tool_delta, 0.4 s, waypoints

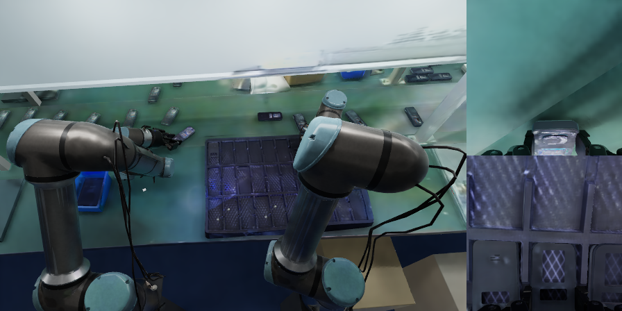R 316 988 690, -3 100 7, -99 -2 -12, 46. L -275 1018 764, 50 71 50, -70 0 71, 45. Camera 1028, -1 83 55, 100 2 0

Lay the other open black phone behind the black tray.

R499501483501503500460 L484500484501500499460
